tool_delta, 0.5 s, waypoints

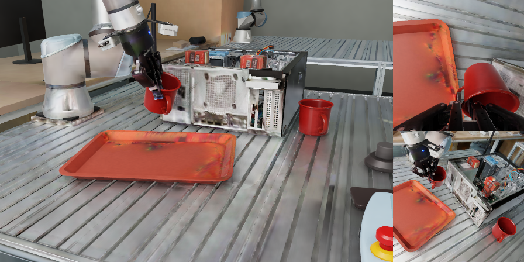R -95 224 918, 32 94 14, 23 -22 95, 14. Camera 352, 0 34 94, 100 0 0

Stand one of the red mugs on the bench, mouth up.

R529515532503467442487
